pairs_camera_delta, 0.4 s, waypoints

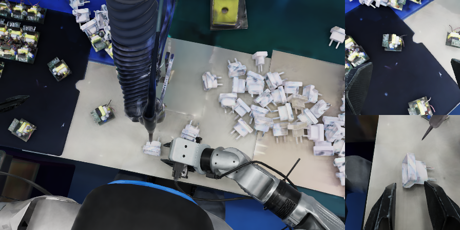R -16 90 677, -81 -4 58, 22 -95 23, 28. L -334 -65 595, 51 -31 80, 67 73 -14, 82. Camera 718, 0 -21 -98

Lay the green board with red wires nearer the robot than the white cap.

R: position x=+127 y=+12 z=-41 rotation rx=+0.2 ry=+5.5 rz=+22.9 grip=-1 | L: position x=-11 y=+29 z=+24 rotation rx=-4.6 ry=-13.5 rz=+24.6
